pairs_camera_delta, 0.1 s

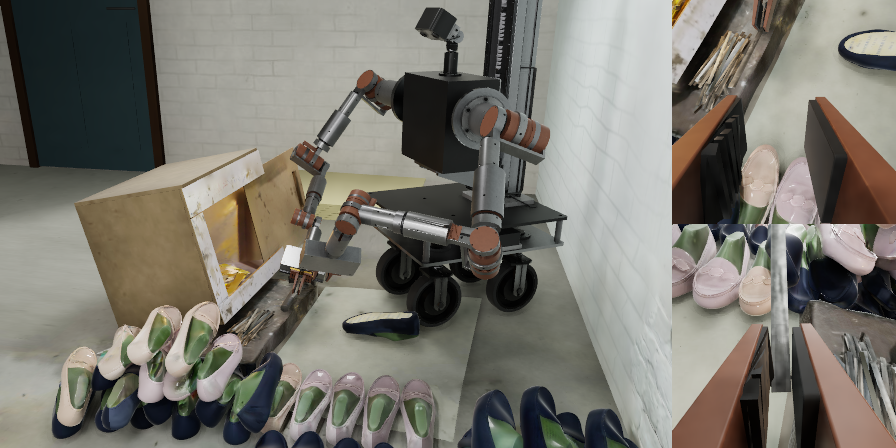R -121 200 1845, -20 70 -68, -97 -25 3, 8. L -39 136 1607, -23 47 85, 97 16 17, 27. Camera 1012, 0 -94 -34

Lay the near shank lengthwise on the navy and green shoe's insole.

R: position x=+30 y=-6 z=-20 rotation rx=-6.2 ry=-8.7 rz=+2.1 grip=-5 | L: position x=-2 y=+5 z=+18 rotation rx=+0.1 ry=-0.3 rz=-0.3 grip=-1
